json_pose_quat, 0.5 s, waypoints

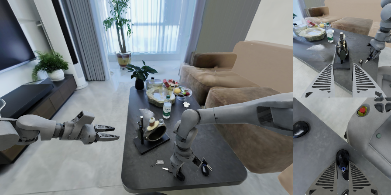R 374 -165 19, -3 -2 -100, -67 74 0, 34. L 475 182 249, 41 -70 -59, -86 -51 0, 58. Base. Camera 45 23 753, 84 -3 -55, -3 -100 0
{"right": {"position": [0.374, -0.165, 0.019], "rotation": [0.018, 0.359, -0.933, 0.006], "gripper": 0.034}, "left": {"position": [0.475, 0.182, 0.249], "rotation": [0.226, 0.775, -0.440, 0.394], "gripper": 0.058}, "base": [0.000, 0.000, 0.000]}

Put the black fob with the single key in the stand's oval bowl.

{"right": {"position": [0.371, -0.164, 0.027], "rotation": [0.021, 0.360, -0.933, 0.005], "gripper": 0.025}, "left": {"position": [0.474, 0.182, 0.249], "gripper": 0.059}}
